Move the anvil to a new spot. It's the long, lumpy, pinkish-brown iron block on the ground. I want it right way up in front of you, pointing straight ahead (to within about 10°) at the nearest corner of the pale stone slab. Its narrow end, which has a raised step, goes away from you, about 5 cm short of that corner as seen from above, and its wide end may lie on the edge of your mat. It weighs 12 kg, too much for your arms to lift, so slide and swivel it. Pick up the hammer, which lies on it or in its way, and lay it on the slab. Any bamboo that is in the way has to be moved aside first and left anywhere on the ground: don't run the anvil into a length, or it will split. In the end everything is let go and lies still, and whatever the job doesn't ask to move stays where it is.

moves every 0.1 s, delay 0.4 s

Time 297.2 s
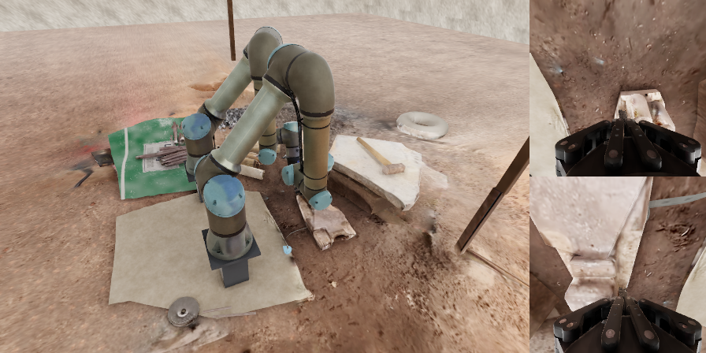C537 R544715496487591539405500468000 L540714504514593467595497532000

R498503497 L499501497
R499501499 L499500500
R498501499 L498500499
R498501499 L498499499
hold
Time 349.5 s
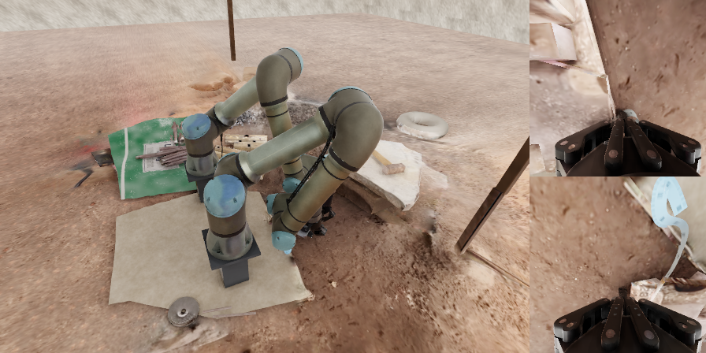C537 R550728449514595528416496554000 L558729462491598480584497446000

R490501502502503501500 L493498502499503500500
R489501503501503501500 L492498502499503500500
R489500503502503502500 L492498502500503500500
R488500503501503502500 L491499502500503500500
R489500503502503502500 L491498503500504500500
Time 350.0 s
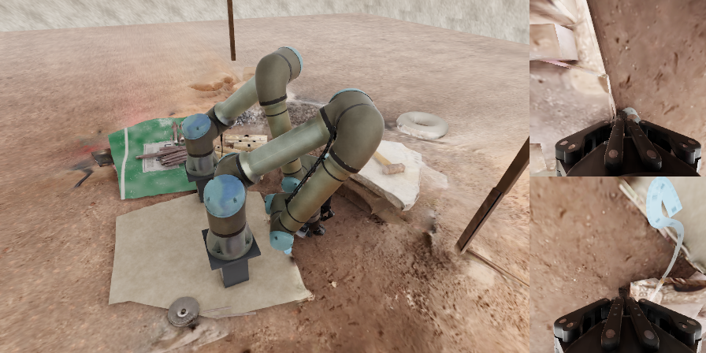C537 R549727449515595529417496556000 L557728462491597479583495444000

R489501503501503501500 L491499503500504500500
R489501503502503501500 L491499503500503500500
R490500503501503501500 L492499503500502500500
R490500503501502502500 L492499503
R494500502 L495500503
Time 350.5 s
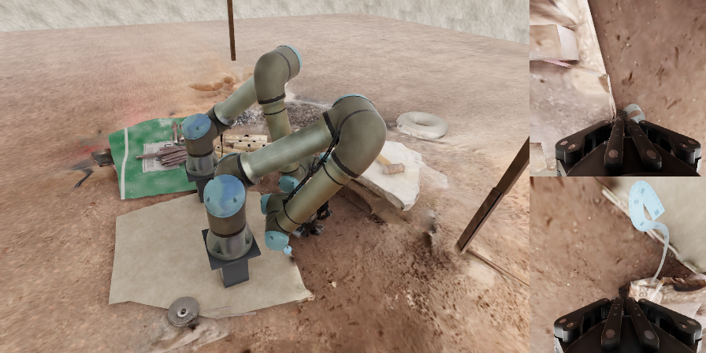C537 R545727450516594530420494560000 L555727462491597478580494440000

R496501501 L496500502
R497501501 L497501502
R497501501 L497501502
R497501501 L497501502
R497501501 L497501502
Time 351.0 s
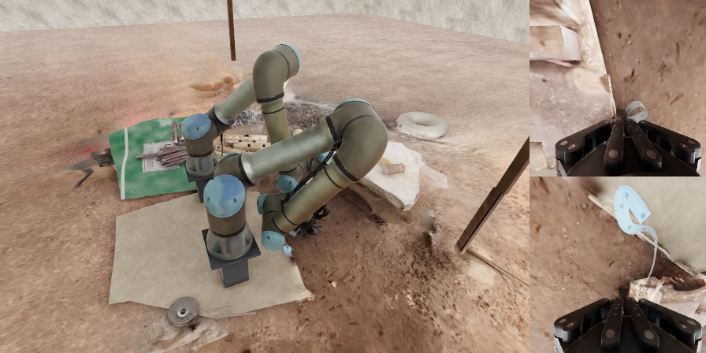C537 R543727450516594530422493562000 L553727462491597478578493438000

R497501501 L497501502
R497501501 L497501502
R497501501 L497501502
R497501501 L497501502
R497501501 L497501502
R497501501 L497501502
R497501501 L497501502
R498501500 L500501500500501500500
R500501499 L502501498
R500502498501501500500 L502504497
R501502498 L502506497500501500500
R499502499 L500505499
R498501501 L499501500
R497500501 L498499501
R496500502 L498499502
R496500502 L499499501
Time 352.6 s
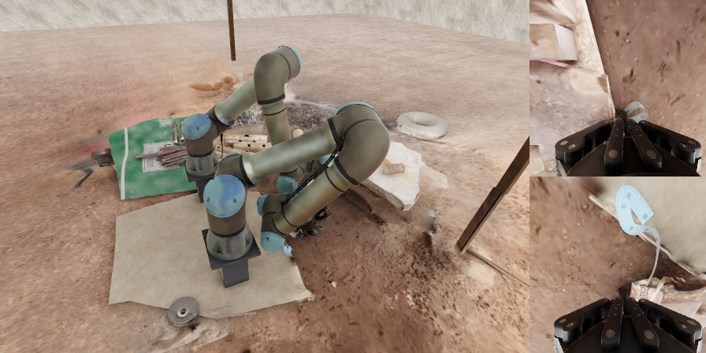C537 R543728450517594531423493563000 L554728462491597478577493437000

R496501502 L498499502
R495500502500501501500 L496499502
R493500502 L495498502500501500500
R491500502500502502500 L494498502500502500500
R490500503501502503500 L493498503500503500500
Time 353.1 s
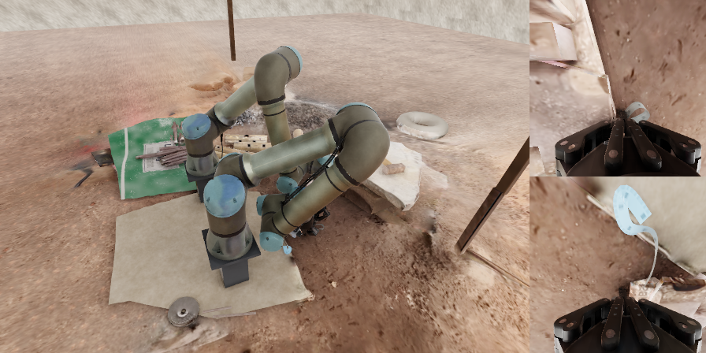C537 R543727450517594531423493563000 L553729462491597478577493437000

R489500503501503503500 L492499503500503500500
R489500503501502503500 L491499503500503500500
R489500503501503502500 L491499503500503500500
R489501504501502503500 L491499504500503500500
R490500504501503502500 L491499504500503500500
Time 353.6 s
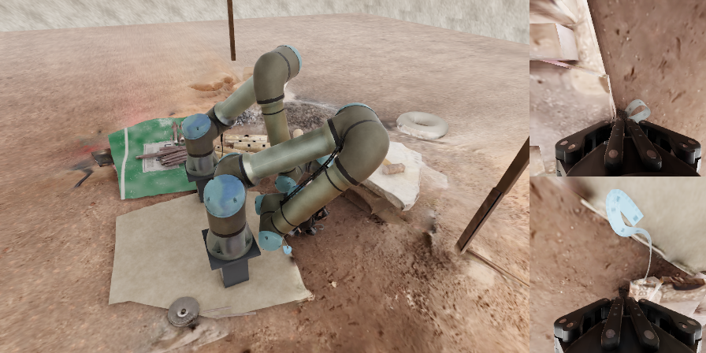C537 R541727451517594530425492565000 L552728462492597478575492435000

R500500500500500500500 L500500500500500500500
R500500500 L500500500
R507501497 L508504498
R503501498 L503502500
R504501498 L505501499
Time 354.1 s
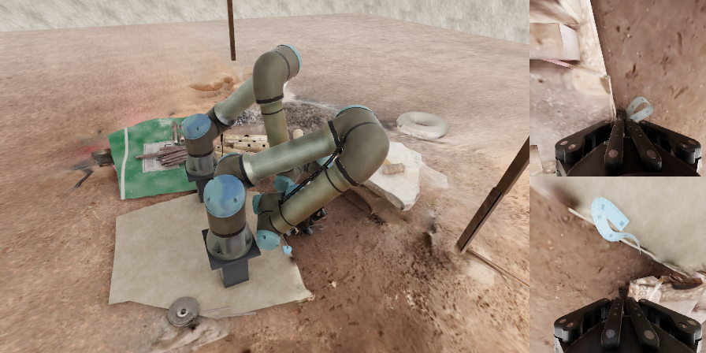C537 R538727451516594531428490568000 L550728462491597477573491432000

R502500498
R502500499 L502500499
R501500499
hold
hold
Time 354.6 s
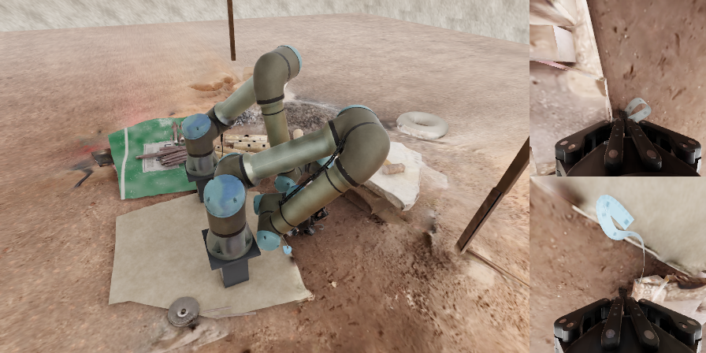C537 R540727451516594531427491568000 L552728462491597477574491433000

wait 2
R495502500500503501500 L496501499500503500500
R491503501500505502500 L492502498501506500500
R490503502499504502500 L492502500501505500500
R494501502 L495500502
R497500502 L498499503
R498499501 L498498502
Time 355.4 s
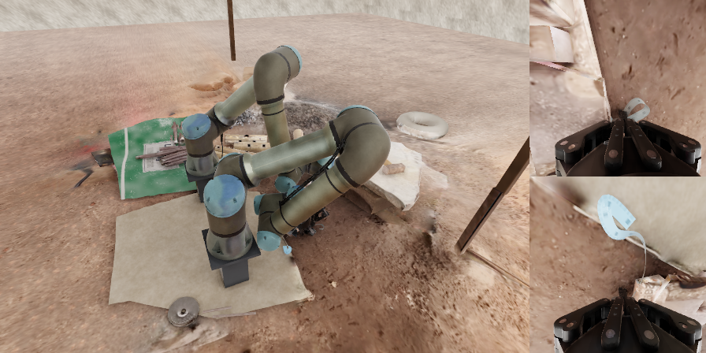C537 R540727450517594530428490569000 L552728461491597478572491432000

R497499502 L499498502
R497499502 L498499502
R496500502 L498498502499501500500
R494500502501501502500 L496498501499502499500
R492499503501502503500 L495497502499503499500
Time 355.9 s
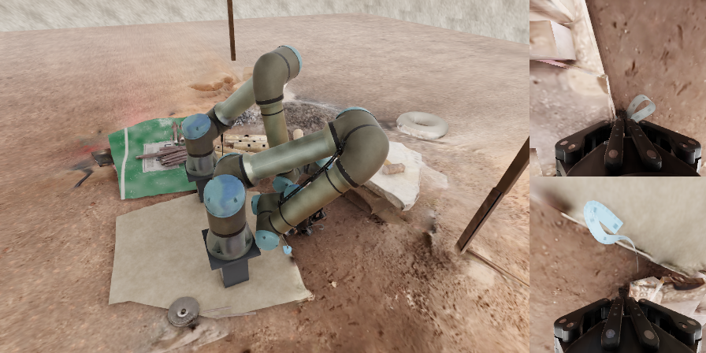C537 R538728451516594529430490571000 L549729462490597479570492429000

R490499504501503504500 L494498502499503498500
R491499504500503504500 L493498502499503498500
R490499504501503504500 L493498502499503498500
R490499504501503505500 L492498502499504499500
R490498504501503505500 L492498503499504499500
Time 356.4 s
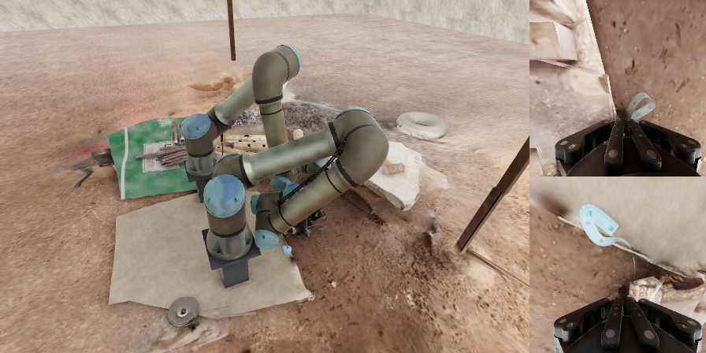C537 R537728451516594529432489572000 L548728462491597478568489428000

R491499504501503504500 L493498503499503499500
R493499503501503503500 L494498503499503498500
R495500502 L496500502
R496500502 L497500502
R497499501 L498501502
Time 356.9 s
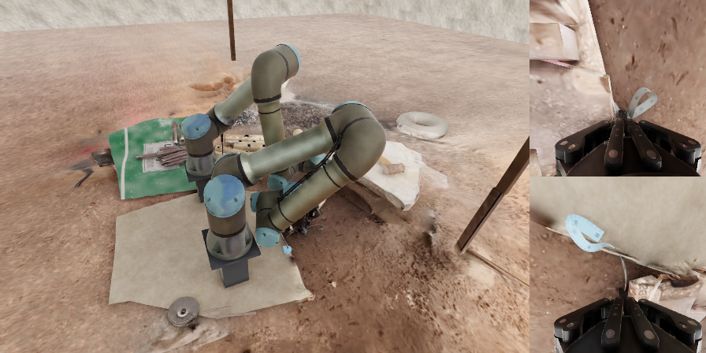C537 R533727453511595529436485575000 L546727462493597476564486424000

R497499501 L498501502
R497499501 L498501502
R498500501 L498501502
R498500501 L498501502
R498500502 L498501502
R498500502 L498501502
R498500501 L498501502
R498500501 L498501502
R498500502 L498501502
R498500501 L498501502
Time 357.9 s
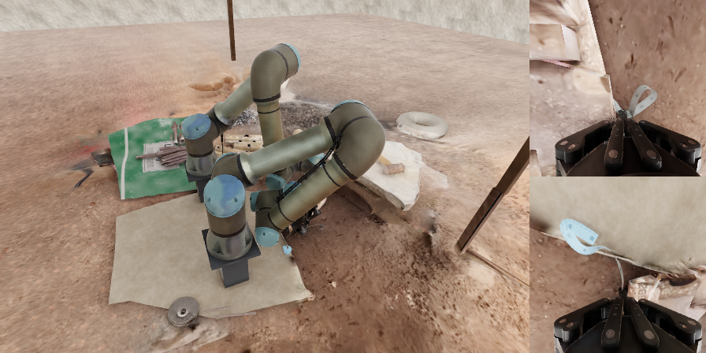C537 R532727453510595529438483577000 L545727462494597475562484423000

R498500501 L498501502
R500497499 L501498499
R503495497 L504495496
R503487497 L503488497
R502481499 L503481498
R509476509503499498500 L508476507502498499500
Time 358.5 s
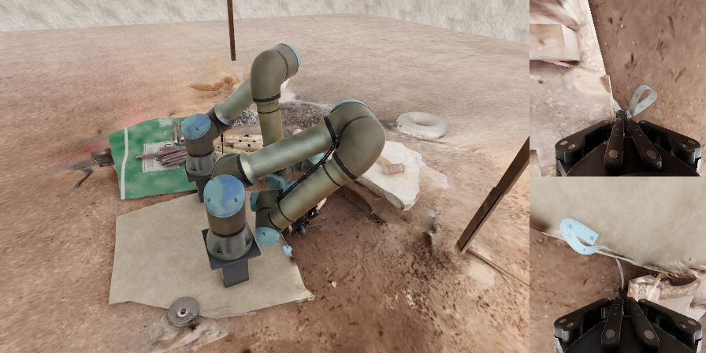C537 R532727453510595529438483577000 L545727462494597475562484423000

R518476518506499495500 L515475514504497498500
R531483531510499492500 L527481527506495496500
R537489538512500491500 L534487534507494495500
R541493544513500490500 L539493540509493494500
R539493544514500490500 L539492540509493494500
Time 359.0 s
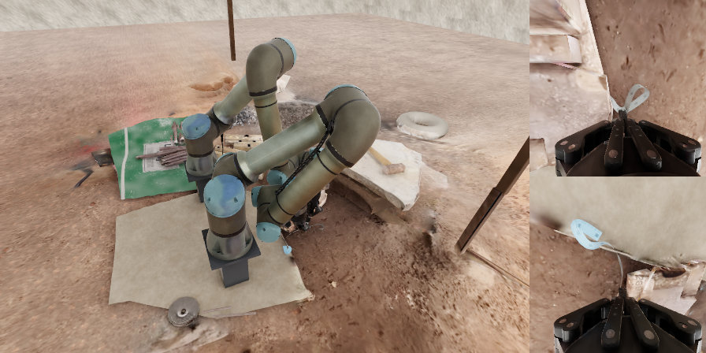C537 R535720454511594531438482576000 L547721463494597477563486423000

R539494544514500490500 L539492541509493493500
R540494543514499490500 L538492541508492494500
R539494542513499491500 L536493540509493494500
R537494541513499491500 L534494538508493495500
R525499535510500493500 L523500532507495496500
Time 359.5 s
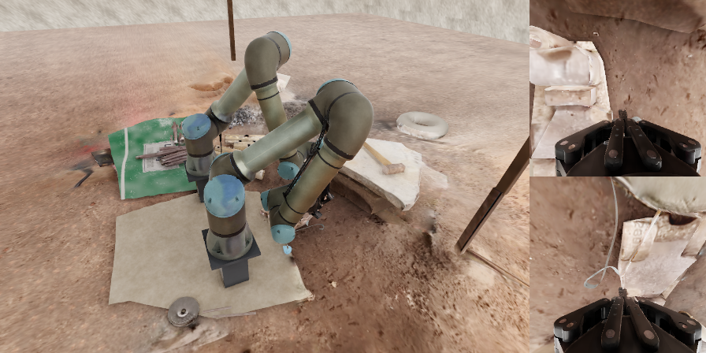C537 R552715472524584549434477572000 L563716479504599489569490428000

R515504530508500495500 L513505526504496497500
R502510520504500498500 L500511518502498498500
R496513515 L495512513
R494509507 L493509507
R497504504 L497504503
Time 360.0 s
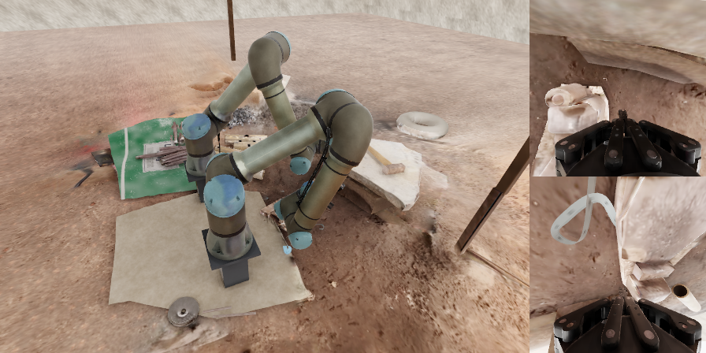C537 R568713489535569564430473566000 L577714495512599502575492434000

hold
hold
hold
hold
R498501501499500499500 L498501502
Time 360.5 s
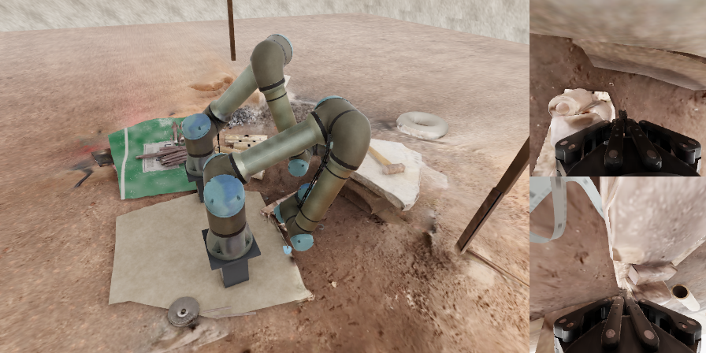C537 R567717494535567566430472566000 L576717499514599504576492435000

R495503503499499498500 L496503504
R495502504 L495502504
R496501503 L496500503
R498498502 L497498502
R498497502 L499496502
R499498501 L500497501
R499499501 L500498501
hold
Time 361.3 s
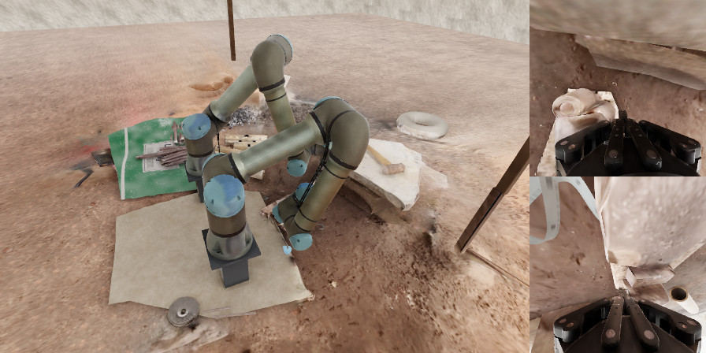C537 R566717496536567566429474565000 L574718501513599504576492435000

hold
L499499501
L498499501
L498500502
L498501502
L498501502
L498501502
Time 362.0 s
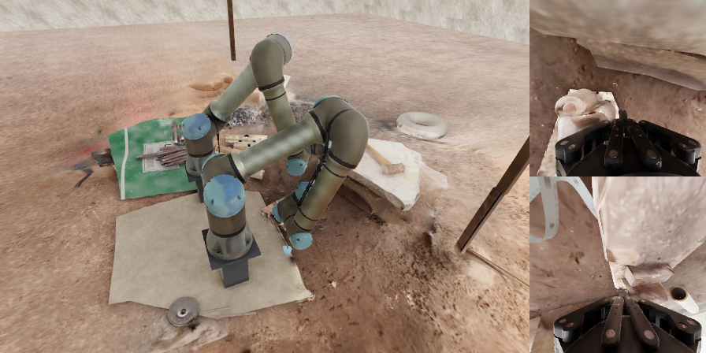C537 R565716496536567565429474565000 L574717501514599504576492435000

L498501502
L498501501
L498501501
L498501501
L499501501
L499501501
L499501501
L498501501
L498501501
L498501501
L499501501
R499498502500499501500 L498500504
R498497504 L496498506501498501500
R497496506500497501500 L495497508501497501500
R497496506500497500500 L495497508501496500500
R497496506500496501500 L495498507500497500500
R497496506501497501500 L495498507501497500500
R497497506501496501500 L495498507501497501500
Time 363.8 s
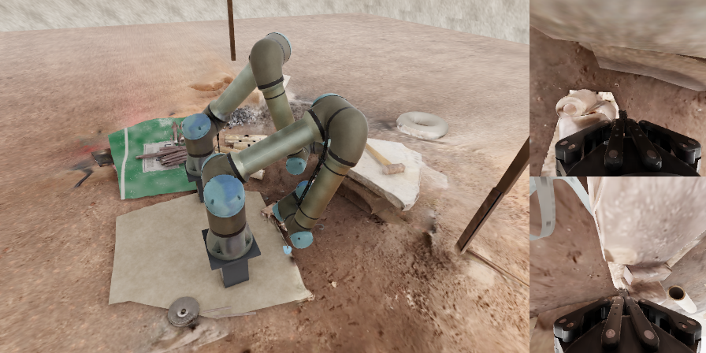C537 R565716497534567566428473564000 L573716502514599504576492436000

R497497506500496501500 L495498508501497500500
R498497506500496501500 L495497507500496500500
R498496506500497501500 L495497507500496500500
R498497505500497500500 L496498506500497501500
R498497504 L496499505501498501500
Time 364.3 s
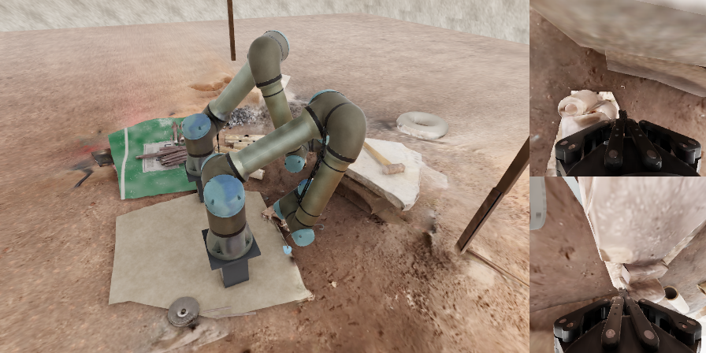C537 R563714499530567568425472560000 L571715505513599505579493440000

R499498503 L497500503
L498500502
hold
hold
R504501498500497500500 L502502499500498500500
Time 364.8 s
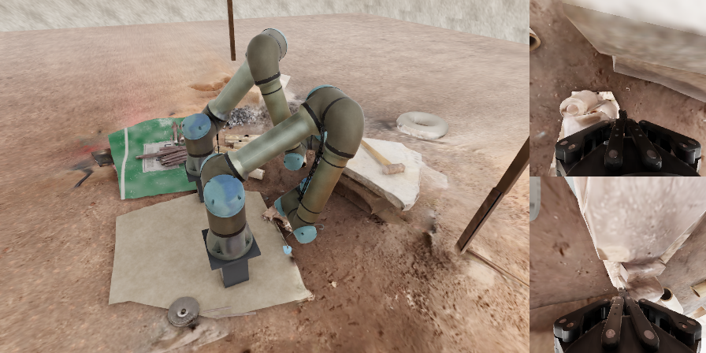C537 R562713502526568569423471557000 L570714508513599506582493443000

R507502496500495500500 L504503498500496500500
R506507497500494500500 L504508500500494500500
R504512499500494500500 L502512502500494500500
R501509501500496500500 L500509502500496500500
R500504501 L498503502
R499498502 L496499502
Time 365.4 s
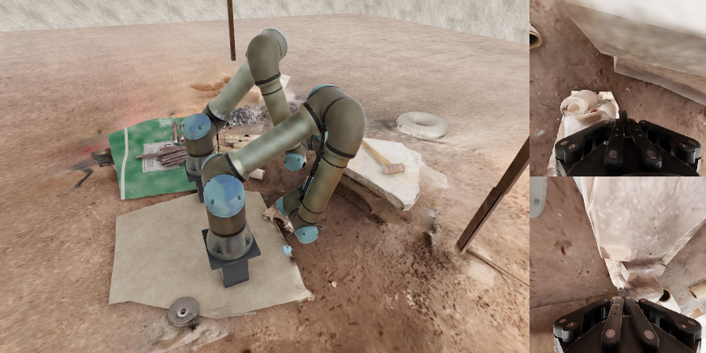C537 R563714501523568570421471554000 L570714508513599507584493446000

R498497502 L495499503
R498496503 L495499504500499500500
R498496503501498500500 L495498505500498500500
R497496504501497500500 L494497506500497500500
R497496504501496500500 L494497506501496500500
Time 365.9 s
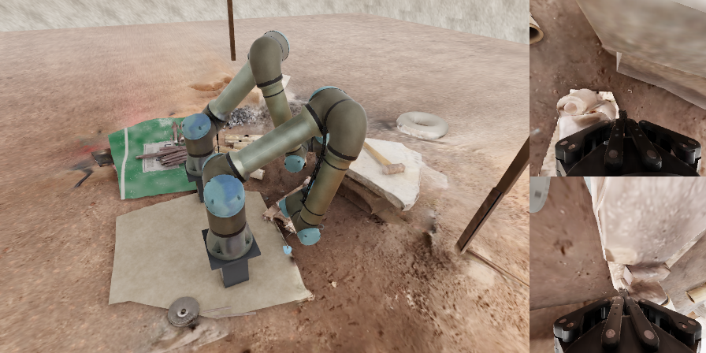C537 R563716502519568571419471550000 L570716508513599507586493450000

R497496504501497500500 L494497506501496500500
R496496505501496501500 L493497507501496500500
R496496505501496501500 L493497507501496500500
R496495506501496500500 L492497507501496500500
R496495505502496500500 L493497507501496500500
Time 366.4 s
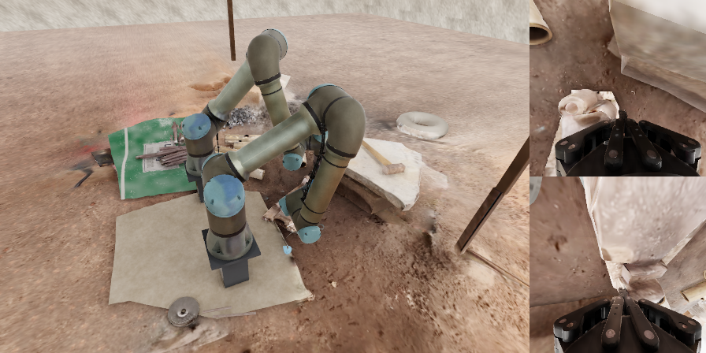C537 R561714503517567572417470547000 L569715510513599508588492453000

R496495505502496500500 L492496507501496500500
R497496504501496501500 L493497506501497500500
R498496504501497500500 L494498505501497500500
R499498503 L496500503
R500499502 L498500502
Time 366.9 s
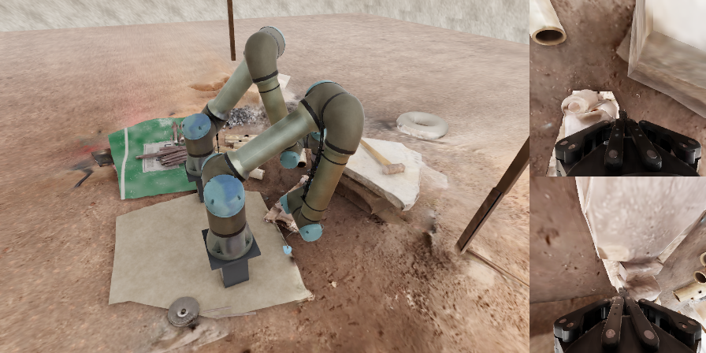C537 R559712505512566574415468541000 L566713513513599510591492458000

hold
hold
hold
hold
hold
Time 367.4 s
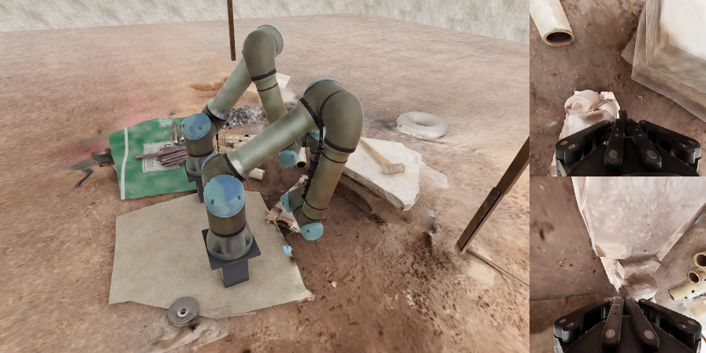C537 R558711507509565576414467538000 L565712514513599511592492461000

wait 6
R499500501500494500500 L497500503500494500500
R497499503500489500500 L496498505500489500500
R495498504500488500500 L494498506500488500500
R497497504501493499500 L493498506500492500500
R497498504501496499500 L493500505500495499500
R497499504501496500500 L493500505501495500500
R499500502 L495502504501497500500
R500500500500500500500 L500500500500500500500
R500500500 L500500500500500500500
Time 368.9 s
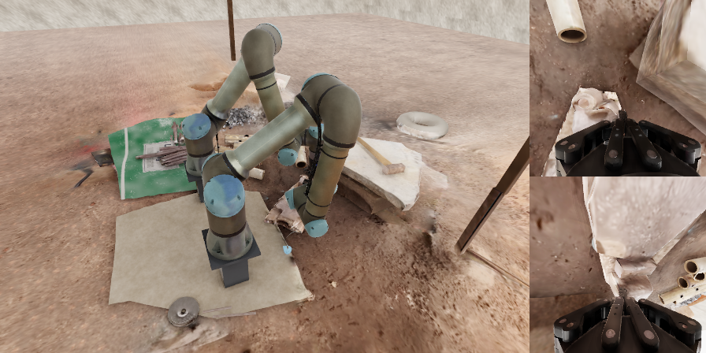C537 R556711508500565576409467527000 L563711516513598512596491473000

hold
R499500498
R503500499 L501501500
R504500498 L502501499
R504500498 L502501499
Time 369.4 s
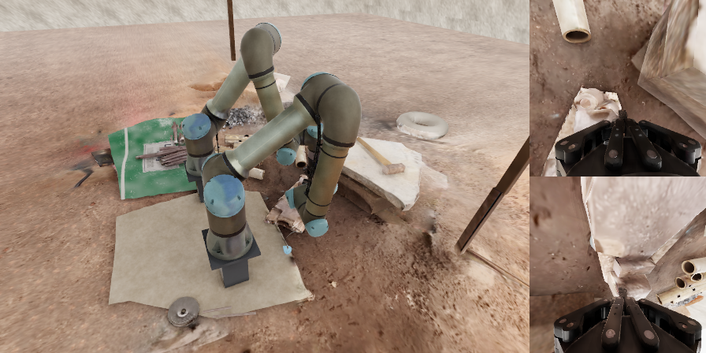C537 R555710508498564577409467525000 L563710516514598513597490476000

R504500499 L502500499
R503500499
R502500499
hold
hold
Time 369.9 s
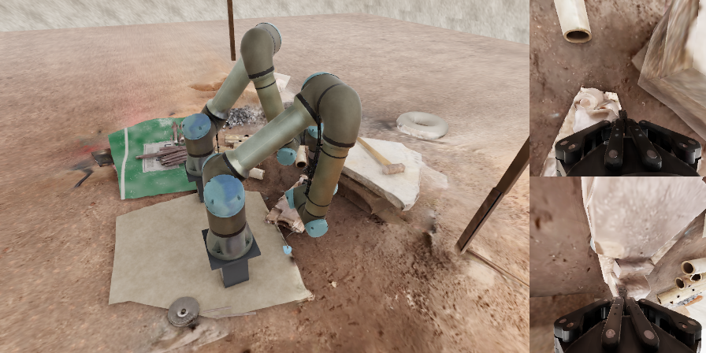C537 R555710508498564577409467525000 L563710516513598513597490477000

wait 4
R509498495 L509499497
R518496491 L518497494
R520498479496501500500 L521499484498501501500
R514501471493502500500 L515502476495501502500
R501508456486503499500 L502508461490502504500
R492512449482504499500 L492512454487502505500
R485514443478505499500 L485515449486503506500
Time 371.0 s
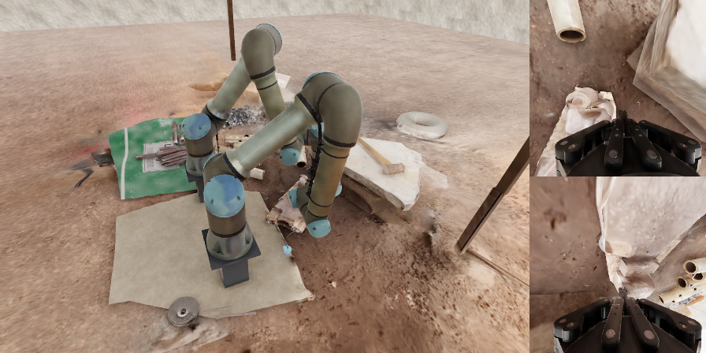C537 R560710505499565576409468526000 L567710515513598513597490477000

R485514443478505499500 L486515449486503505500
R485514444479504499500 L486515450486503505500
R485514444480504499500 L486515450486503505500
R487514453482504499500 L487516459488503505500
R489515461483504499500 L489516468490503504500
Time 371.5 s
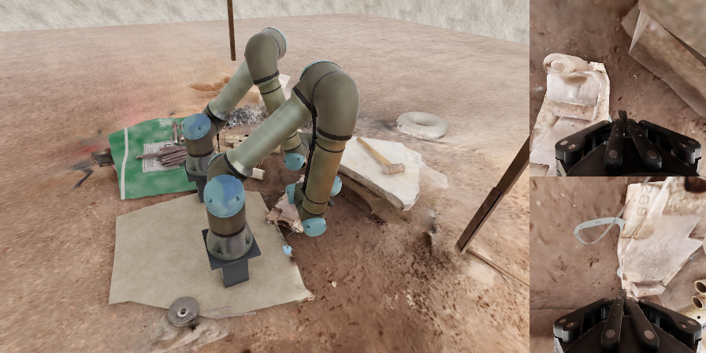C537 R559714484504582558411477538000 L566714496507600496596492475000

R492518477490502499500 L493518482495501502500
R493520487496501500500 L495518489
R495520496 L497518496
R496519499 L498517499
R498512501 L499511500
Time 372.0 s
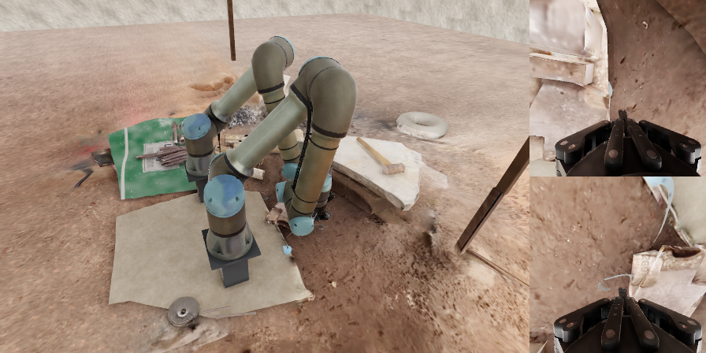C537 R553720462508595531413492549000 L561721478499597477596494472000

R498506501 L500504500
hold
hold
hold
hold
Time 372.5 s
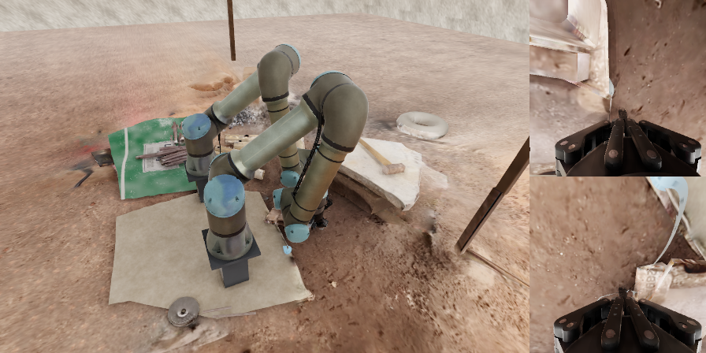C537 R552727460508595529413492549000 L560728476499597477596494472000

R495503502500499501500 L498501501
R492505504 L496502502499501500500
R492504504 L495502503
R495501503 L495502502
R498500501 L496501501
R498500501 L496500501
L497500501
hold
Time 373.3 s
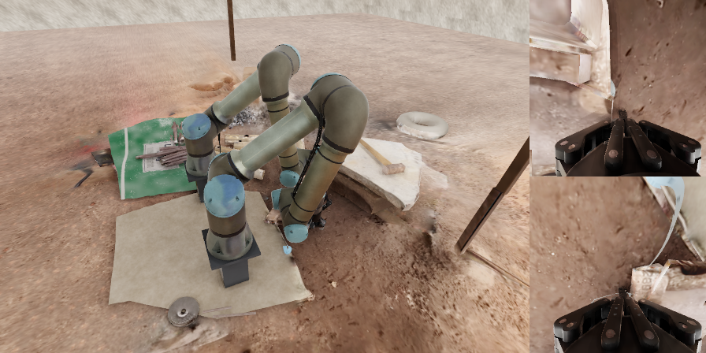C537 R549729461507595530413492548000 L559729476499597476596494471000

hold
hold
hold
hold
hold
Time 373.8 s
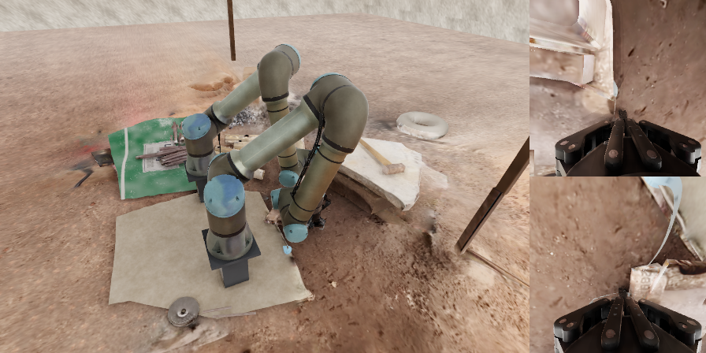C537 R549729461508595529413492548000 L558729477499597476596494471000

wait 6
R496500501 L497500500
R493500501499501500500 L495499500500502500500
R491499501500502500500 L493498500
R490500501500503501500 L492498500500504501500
R489500502501503501500 L492498500500504501500
R490500502500504501500 L492499500500504501500
R489499502500503501500 L492498500500503500500
R500500500500500500500 L500500500500500500500
R500500500 L500500500
R509502499 L507503500
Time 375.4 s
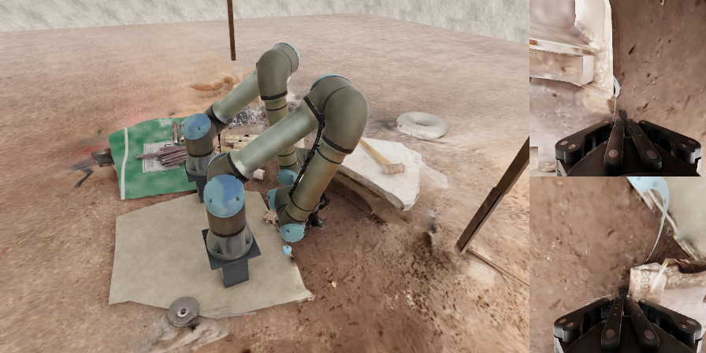C537 R547728462510595529415493552000 L556727477498597476594494467000

R511502498 L504502500
R511501499 L505502500
R508500499 L502501500
R505499499 L503501500
R504499499 L502501500
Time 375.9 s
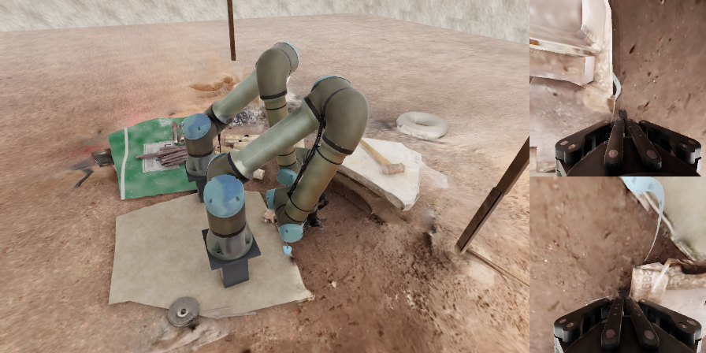C537 R547728461510595529415493552000 L556727476498597476594494466000

R503499499
R503499499
R503499499
hold
hold
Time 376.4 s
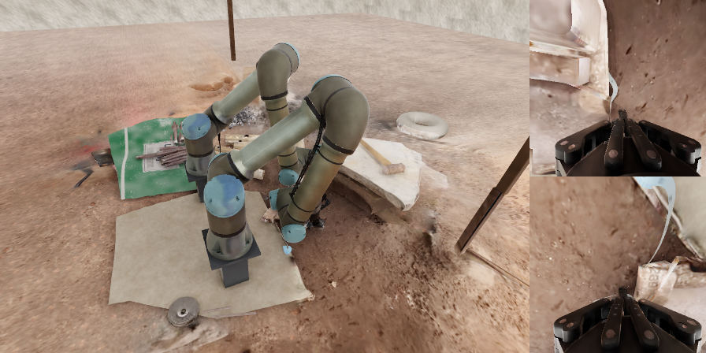C537 R549729461510595529415493552000 L557727476498597476594494466000

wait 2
R493499501 L497503499
R487499501501500501500 L494506499501501500500
R486499502 L493505499
R492500501 L495501500
R495500502 L496499501
R495501501 L496499501
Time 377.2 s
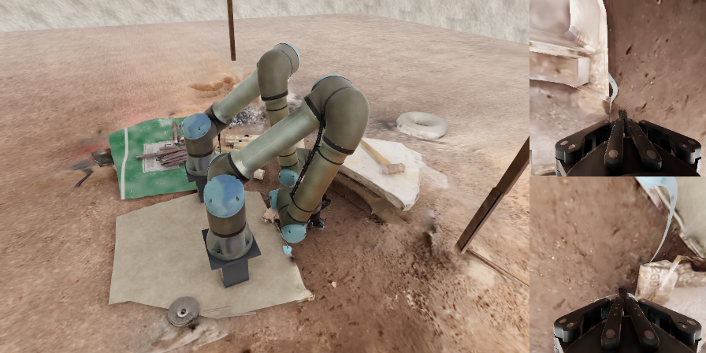C537 R549728461510595529415493553000 L557728476498597476594494466000

R494500501500501501500 L496498500
R494500500500502501500 L495498500500501500500
R493499501500503501500 L493497500500503500500
R491500501500503501500 L492498501500504500500
R489500502500503501500 L491497501500504501500
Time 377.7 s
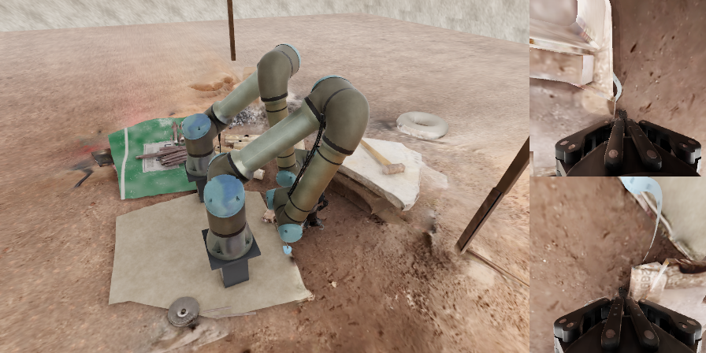C537 R546728462509595530415492553000 L555729476498597476594494465000

R487501502501503501500 L490498501500503501500
R487500503501503501500 L490498501500503501500
R487500503501504502500 L489498501500504500500
R487500503501504502500 L490497502500504500500
R487501503501504501500 L490497502500504500500
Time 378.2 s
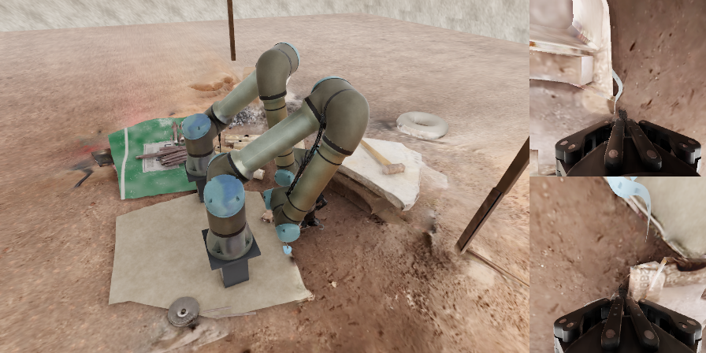C537 R544727462511595529418492557000 L553728476498597476592493461000

R500500500500500500500 L500500500500500500500
R500500500 L500500500500500500500
R502500499 L501500501
R506501499 L504499500
R506500498 L505500499
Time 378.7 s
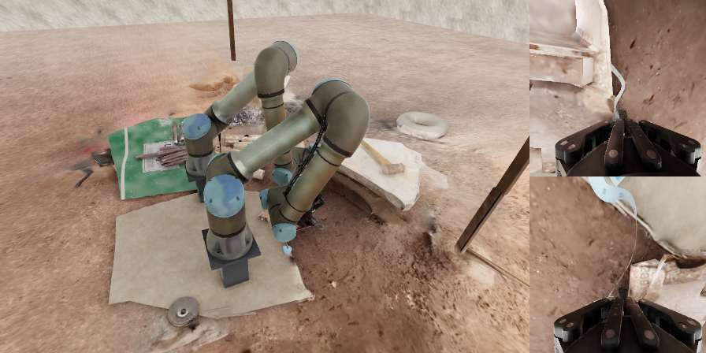C537 R542727462513595529421492561000 L552726476498597476590491457000

R506500498 L501500499
R502500499 L502500499
hold
hold
hold
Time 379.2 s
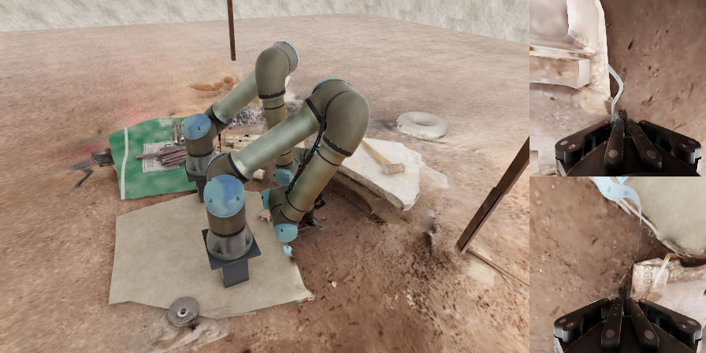C537 R543727462512595529421491560000 L553727476498597476590491457000

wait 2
R497500496 L497501495500503500500
R494501493 L494502491500505501500
R490502490500499500500 L491503487500507501500
R489502491 L491503487500507501500
R489502490500498500500 L491502487500508501500
R489502491 L491502488500507501500
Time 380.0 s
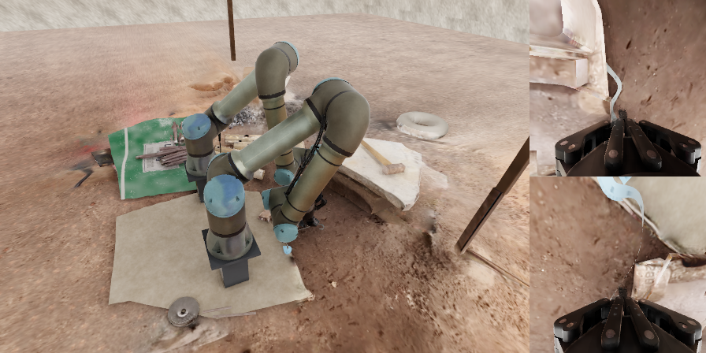C537 R544727461512595529421492560000 L553727475497597476589491455000

R489502491 L491502488500507501500
R490502491500499501500 L493502488500506501500
R492501495 L494502493500504501500
R495501499 L496501498
R496500502 L497499501
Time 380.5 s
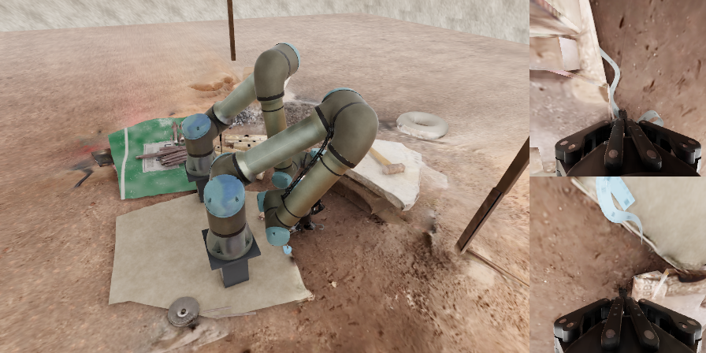C537 R539727456512595530419492559000 L549728470493597477583493445000

R496501501 L497499502
R496500501 L498499501
R495501501 L498499501
R495500501 L497499501500501499500
R494500501500501501500 L495498501
